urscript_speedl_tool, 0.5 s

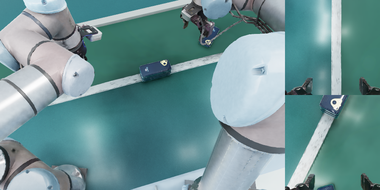R 198 652 559, 1 100 0, -66 1 75, 85. L -224 584 340, 0 100 0, -26 0 97, 87. Camera 765, -3 92 38, 100 3 0

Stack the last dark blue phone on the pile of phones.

speedl(in_tool([-0.178, -0.029, 0.005, 0.00, 0.00, -0.38]), a=5) # right
rq_move(5) # right
speedl(in_tool([0.000, 0.000, 0.000, 0.00, 0.00, 0.00]), a=5) # left
rq_move(2) # left
